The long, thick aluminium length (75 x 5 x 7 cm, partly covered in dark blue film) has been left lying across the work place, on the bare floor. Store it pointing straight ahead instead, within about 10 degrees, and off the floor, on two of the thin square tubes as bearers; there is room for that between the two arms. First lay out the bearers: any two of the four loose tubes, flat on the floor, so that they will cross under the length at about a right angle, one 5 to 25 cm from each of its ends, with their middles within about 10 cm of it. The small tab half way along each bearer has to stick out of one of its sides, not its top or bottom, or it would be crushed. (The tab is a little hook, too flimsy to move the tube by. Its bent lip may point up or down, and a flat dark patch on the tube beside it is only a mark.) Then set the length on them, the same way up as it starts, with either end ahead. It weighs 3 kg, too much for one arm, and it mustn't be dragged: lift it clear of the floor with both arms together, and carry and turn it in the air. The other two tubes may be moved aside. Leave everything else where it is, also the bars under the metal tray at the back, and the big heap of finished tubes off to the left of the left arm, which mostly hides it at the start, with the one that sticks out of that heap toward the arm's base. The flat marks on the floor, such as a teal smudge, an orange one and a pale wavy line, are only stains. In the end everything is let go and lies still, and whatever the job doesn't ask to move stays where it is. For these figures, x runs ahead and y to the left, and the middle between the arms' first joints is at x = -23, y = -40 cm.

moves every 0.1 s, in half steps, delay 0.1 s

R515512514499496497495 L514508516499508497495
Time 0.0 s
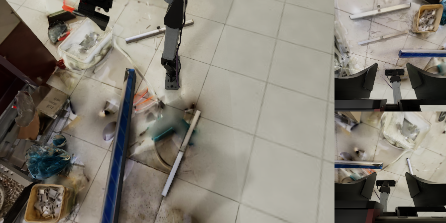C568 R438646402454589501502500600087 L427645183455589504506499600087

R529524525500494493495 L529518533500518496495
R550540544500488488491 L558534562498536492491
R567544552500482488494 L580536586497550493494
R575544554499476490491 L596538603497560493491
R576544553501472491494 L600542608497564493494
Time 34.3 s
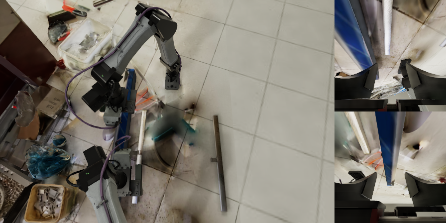C568 R453697340500600500400500506084 L460696244518598499598482499083

L391492459496512540500
L413504476500512533500
L440510490503510525500
L460516492502508520500
L474512493500506514500
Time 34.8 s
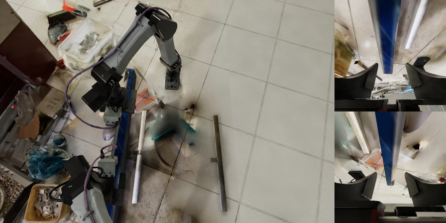C568 R453697340500600500400500506084 L449698241506600498600494496083

L478504493500504512500
L480496494501504510500
L483496494501504510500
L484496492501502510500
L484496492499502509500
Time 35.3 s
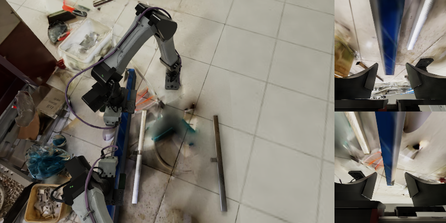C568 R453697340500600500400500506084 L448699241505600499600495495083

L486496491500502507500
L492494495501502506500
L495494497
L498496499
hold
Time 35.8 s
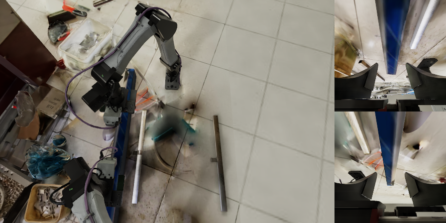C568 R453697340500600500400500506084 L446698240501600499600499494083

hold
hold
R501520498 L502520501
R502538497 L502538501
R502558497 L502554501
R498566492 L498560506
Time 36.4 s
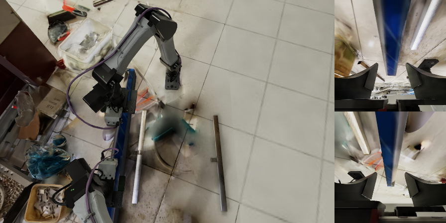C568 R454701341501600501400501506084 L447702239502600498600498494083

R496568488 L495560508
R492568486 L494562510
R494558487 L494556510
R494548487 L496550510
R495534490 L497536508
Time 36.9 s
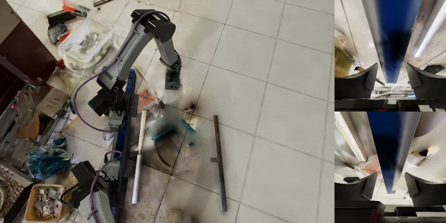C568 R453710340500600500400500506084 L447711240500600500600500494083

R496526491 L500526504
R500520493 L501522503
R502518497 L503520499495498497500
R504518498 L504520498494498494500
R504518498 L506520499494498494500
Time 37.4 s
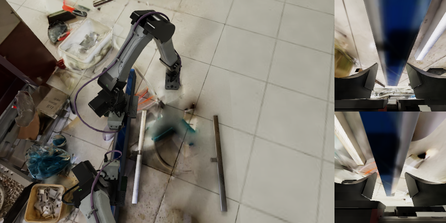C568 R453711339499600499400499506084 L446712240499600501600501494083

R503516499 L506516499496500495500
R503510499 L503508499
hold
hold
hold
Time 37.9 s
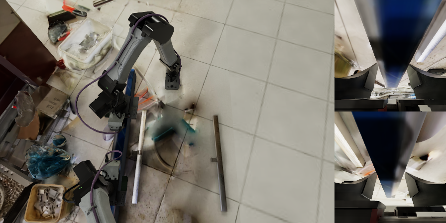C568 R453713339500600500400500506084 L446714240501600499600499494083

R501500498501498498460 L502502501498500499460
R502500501501498498460 L502502501498500499460
R500500500501498498460 L502500501500500500460
R500498500500498500460 L499500502499500502460
R498498499500498500460 L499500502499500502460
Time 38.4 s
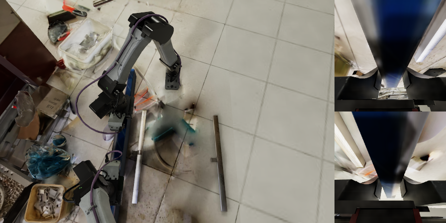C568 R453713339501600500400501506045 L447714240502600499600498494051

R500498500502498501460 L499500502499500502460
R498498499500498500460
R500482500 L497482501
R501466498 L497466501
R500442500 L497444501
R500420500 L497422501
R500400500 L497402501
R498384499 L496384500
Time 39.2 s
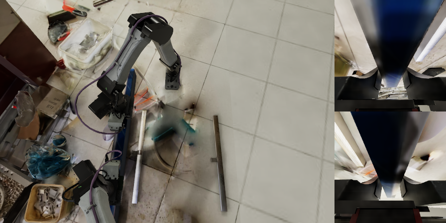C568 R453711340503600502400503507045 L447712240504600497600496494051

R498396499 L496396500
R498414499496498507490 L496414500506500506490
R498428499493498507490 L494428501506500509490
R499432497493498507490 L496430502506500509490
R499432497493498507490 L496430502506500509490
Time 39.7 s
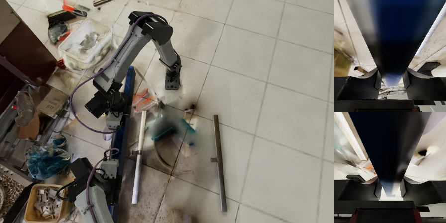C568 R453707340504600503400504507045 L447708240505600495600494494051

R499432497493498507490 L494430501506500509490
R499436497493498507490 L494436501506498509490
R499446497493498507490 L496444500506498509490
R499458497493498507490 L496458500506500509490
R499472497494500506490 L494476501506500506490
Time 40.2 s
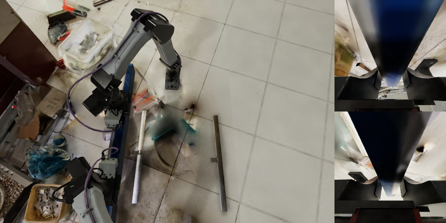C568 R453700340503600502400503506045 L447700240503600497600496494051

R499486497 L496494502
L496504502
L496506502
L496506502
L496506502
L498506503
L496506502
L496506502
L496506502
L498506503
L498506503
R505502492499502502490 L496506495500502500490
R513502482499506502490 L493504489500506500490
R528500470499510502490 L492504479500510500490
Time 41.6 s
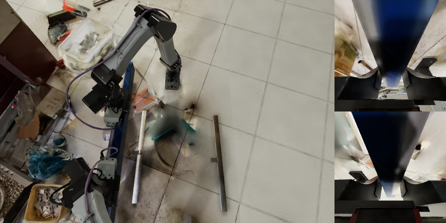C568 R454698339501600502400501508045 L446699239502600498600498492051

R539500461499514502490 L490504470500514500490
R554498449497518501490 L491502461500518500490
R562498440496522502490 L492498457502522501490
R554498444496518502490 L494494461502518501490
R559498445496520502490 L496494465502520501490
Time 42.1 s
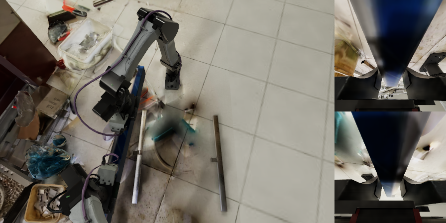C568 R465698332501600502402501520045 L444699234502600497598498480051

R562498447496520502490 L499496471503520499490
R572500446497522501490 L502498471503522499490
R578500448497524501490 L505498477503524499490
R580500449497524501490 L508498484503524499490
R581502454497524501490 L509500489501524498490
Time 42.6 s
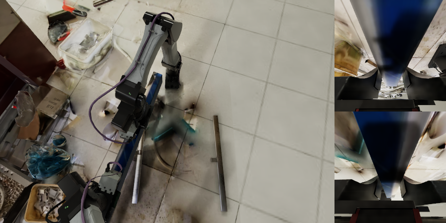C568 R481697323501600502407500537045 L443698230500600497593499463051

R582504457497524501490 L514500497502524497490
R584504461497524501490 L517500503502524497490
R587506463498524499490 L522500507502522497490
R588506466498524499490 L526500512502522497490
R589506468498524499490 L528500515502522497490
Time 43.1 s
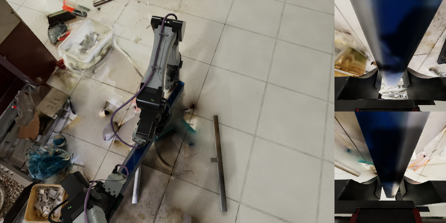C568 R496696317500600501414500551045 L444698232500600498585499448051

R589506471500524500490 L530500519502522497490
R591506472500526500490 L532500525500522496490
R591508472501526498490 L531500529500522496490
R588510473501526498490 L530500531499522497490
R588512473503528499490 L527500536499524497490
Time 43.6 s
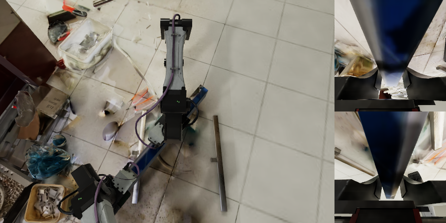C568 R515694314500600499424501564045 L449698238500600499576499434051

R586516472503530499490 L524498544498526499490
R588522470506534499490 L519498548498528499490
R587524467506536499490 L516498557498530499490
R585526464506538499490 L514500563498534499490
R583526462506538499490 L517500563498534499490
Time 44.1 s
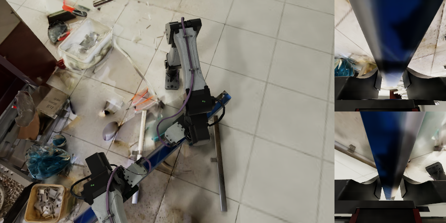C568 R534693309499600498439501579045 L454697250500600499560499420051

R582526457506540499490 L517500567498536499490
R581526450506542499490 L517500570498538499490
R568526453504538498490 L514500561496534500490
R563528445504540498490 L513500565496536500490
R560528439504544498490 L513500570496538500490
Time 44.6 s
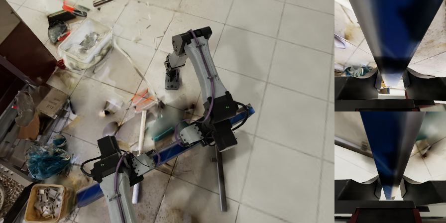C568 R549693302499600499459500591045 L457697263500600499540499408051

R544526445504536498490 L508498555497532501490
R540528440504538498490 L511502557497534501490
R537528434504540498490 L511500561498536499490
R535526425504544498490 L511498569498540499490
R531530425504544498490 L514502571498540499490
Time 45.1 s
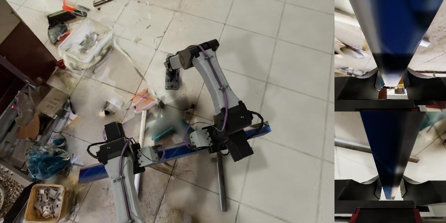C568 R557693292499600499480501598045 L459697274500600499518499402051

R523534434504540498490 L515506562498536499490
R517536440504536498490 L515508555498532499490
R509552452506528499490 L514522542500524500490
R506564461506524499490 L512534534500520500490
R501574472506516499490 L508544521500512500490
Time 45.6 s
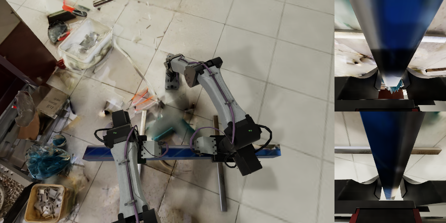C568 R561696282499600499500501600045 L461700284500600498499498400051

R498580480504512498490 L505552515500508500490
R499584483502508497490 L504556505
R499584483502506497490 L506558499
R501568484500504496490 L507554497
R502558485499504494490 L507550493
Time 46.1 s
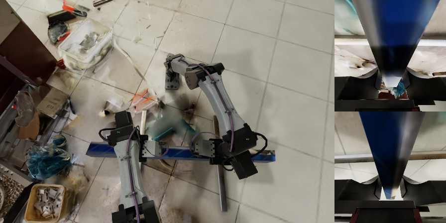C568 R561706282497600501503499600045 L461708286500600500496500400051

R500558488500504496490 L508546495
R499558490500504496490 L507548497
R499552490500504496540 L508548495498502496534
R498552492500504496540 L506548494498502496534
R498552492502502497535 L509548494496502495530
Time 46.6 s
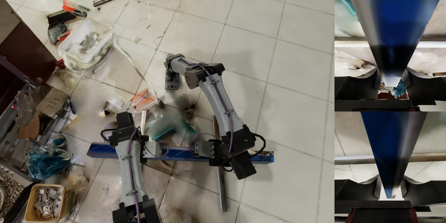C568 R562704279500600496504504600083 L460708288496600503496503400083

R494568501510502499500 L515548481491502492500
R491586506516502501500 L518550476489502491500
R491590506516504501500 L519550474488502490500
R494590510517502503500 L518544478489502491500
R491560511517502503500 L514510485491500492500
